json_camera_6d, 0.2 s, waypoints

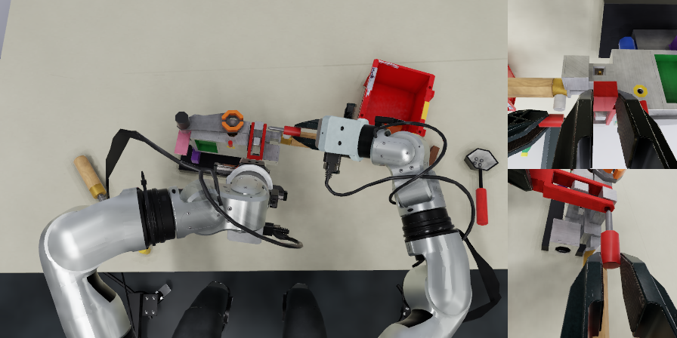R 74 -59 715, -84 -17 51, 14 -99 -8, 14. L -1 -1 696, 5 -26 96, -99 -13 2, 16. Camera 823, 0 -26 -97
{"right": {"position": [0.074, -0.059, 0.715], "rotation": [-0.519, -0.006, -0.855, 0.144, -0.986, -0.081], "gripper": 0.014}, "left": {"position": [-0.001, -0.001, 0.696], "rotation": [-0.121, 0.957, 0.264, -0.991, -0.129, 0.015], "gripper": 0.016}}

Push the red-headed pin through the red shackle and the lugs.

{"right": {"position": [0.071, -0.058, 0.716], "rotation": [-0.517, -0.005, -0.856, 0.140, -0.987, -0.079], "gripper": 0.000}, "left": {"position": [-0.001, -0.001, 0.696], "rotation": [-0.121, 0.957, 0.265, -0.991, -0.129, 0.016], "gripper": 0.000}}
